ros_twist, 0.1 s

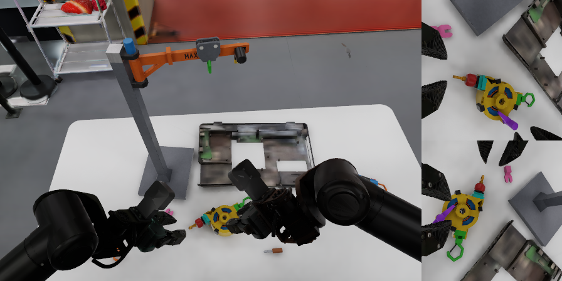R 405 -28 113, 31 38 -87, 69 -72 -7, 30. L 397 130 65, 33 -38 -86, -74 -68 2, 33. Camera 144 -2 845, 56 5 -82, 1 -100 -5

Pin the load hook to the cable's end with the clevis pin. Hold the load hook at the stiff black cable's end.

right_twist: {linear: {x: -0.077, y: -0.052, z: 0.005}, angular: {x: 0.28, y: 0.04, z: 0.64}}
right_gripper: {position: 0.028}
left_twist: {linear: {x: -0.025, y: 0.064, z: -0.003}, angular: {x: 0.03, y: 0.10, z: 0.50}}
left_gripper: {position: 0.034}
